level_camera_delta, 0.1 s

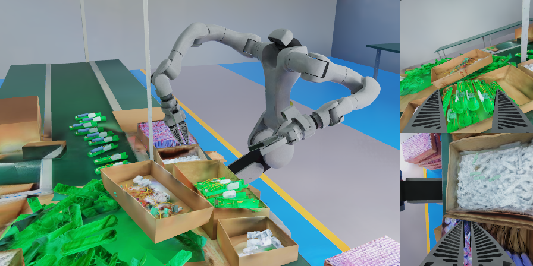R -74 729 1860, 32 94 11, -89 34 -31, 13. L 212 592 1435, -89 35 -30, -21 28 94, 119. Camera 818, 0 34 94, 100 0 0

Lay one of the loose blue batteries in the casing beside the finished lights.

R502505499500501499501 L500500500500500500500
